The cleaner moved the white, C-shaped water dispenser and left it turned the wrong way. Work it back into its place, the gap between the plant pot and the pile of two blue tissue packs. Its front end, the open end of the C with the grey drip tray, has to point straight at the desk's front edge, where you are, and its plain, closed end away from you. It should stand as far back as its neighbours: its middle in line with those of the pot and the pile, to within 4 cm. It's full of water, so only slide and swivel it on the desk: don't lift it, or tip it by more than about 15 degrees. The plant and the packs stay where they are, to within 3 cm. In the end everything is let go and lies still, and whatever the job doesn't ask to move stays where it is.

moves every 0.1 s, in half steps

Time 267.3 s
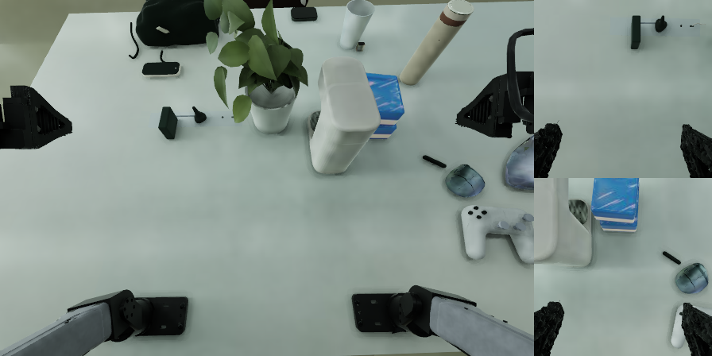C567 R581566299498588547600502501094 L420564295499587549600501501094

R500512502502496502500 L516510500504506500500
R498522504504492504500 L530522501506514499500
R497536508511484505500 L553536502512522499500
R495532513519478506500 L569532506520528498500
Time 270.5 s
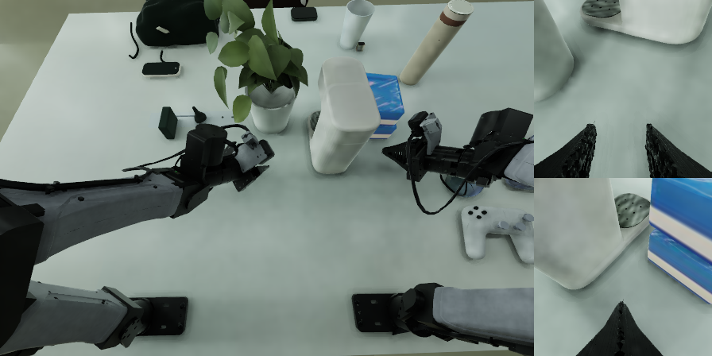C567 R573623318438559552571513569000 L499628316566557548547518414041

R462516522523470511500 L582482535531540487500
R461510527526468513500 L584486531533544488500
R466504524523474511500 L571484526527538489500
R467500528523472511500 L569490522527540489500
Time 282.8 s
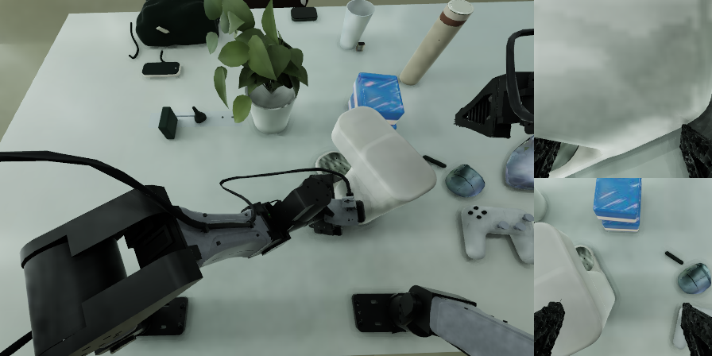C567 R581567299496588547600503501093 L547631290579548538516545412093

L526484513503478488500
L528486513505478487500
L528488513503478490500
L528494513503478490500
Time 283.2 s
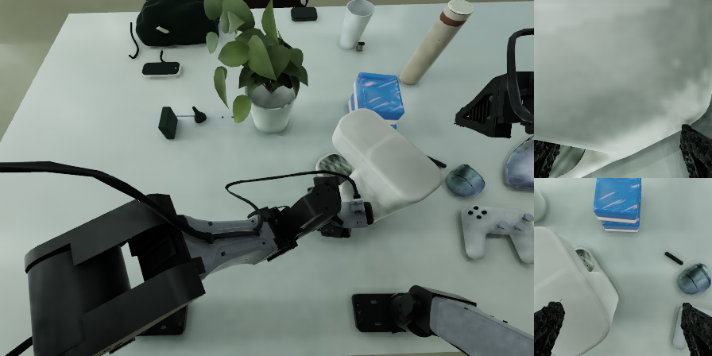C567 R581566299497588547600503501093 L549629289577546544521546414093

L528498513503480490500
L522502514503482492500
L514504515501484492500
L510504517501488492500
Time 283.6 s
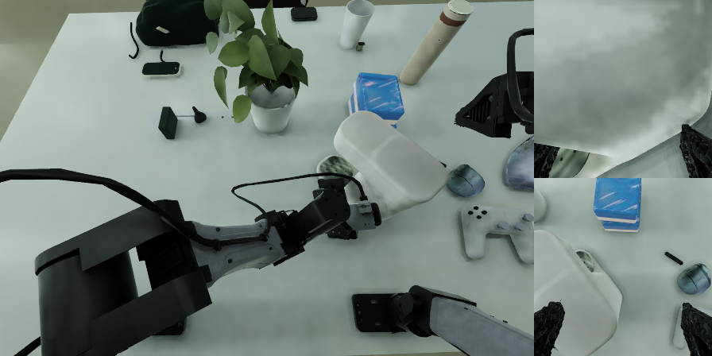C567 R581566299497588547600503501093 L552628289576545547525546415093

L508506515501490492500
L508506515501490492500
L508506515501490492500
L508506515501490492500
L508506515501490492500
L508506515501490492500
L506504515501490494500
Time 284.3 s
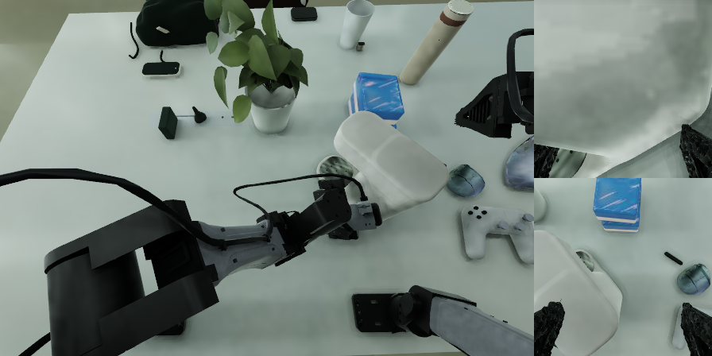C567 R581566299497588547600503501093 L553630289575545548526545415093

L504496516501492494500
L502490514503494494500
L502486514503494494500
L502488514503494494500
L502488514503494494500
L502486514503494494500
L502486514504494496500
L502488514504494496500
L502488514504494496500
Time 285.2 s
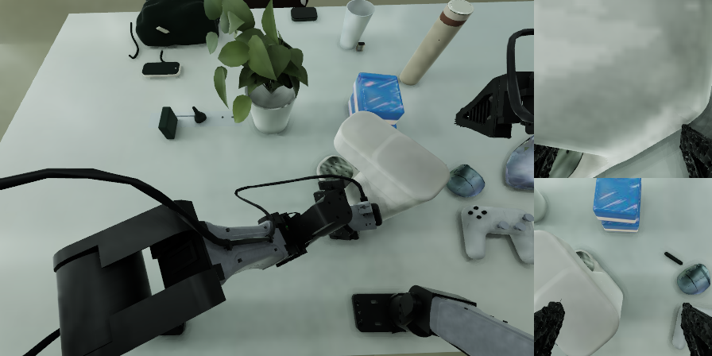C567 R581566299497588547600503501093 L553630289575545548528545415093

L502488514504496496500
L500488514504496496500
L500488514504496496500
L500488514504496496500
L500488514504496496500
L500488514504496496500
L501488512504496496500
L509488507504492496500
L513490507504490496500
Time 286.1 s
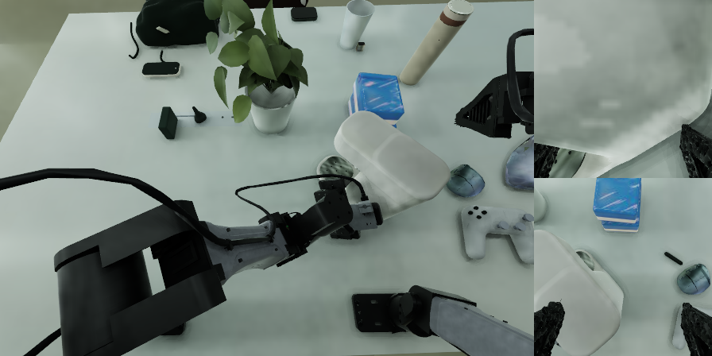C567 R581566299497588547600503501093 L554630289575544550529546416093

L521492506502482496500
L527496503502476498500
L532500502500468500500
L534502502498462502500
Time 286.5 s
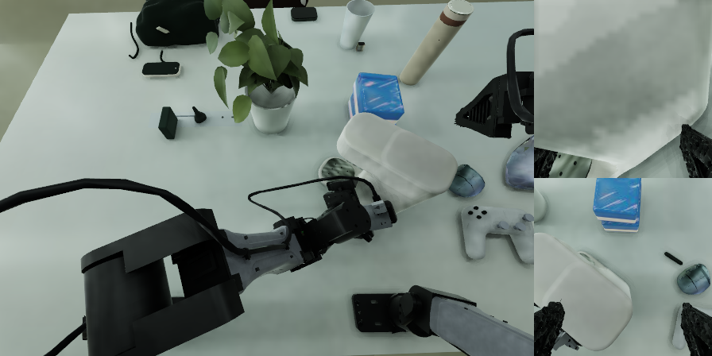C567 R581566299497588547600503501093 L559628290570541559540546421093

L535506504496460502500
L531512507496458504500
L525516511497456506500
L520518516497456508500
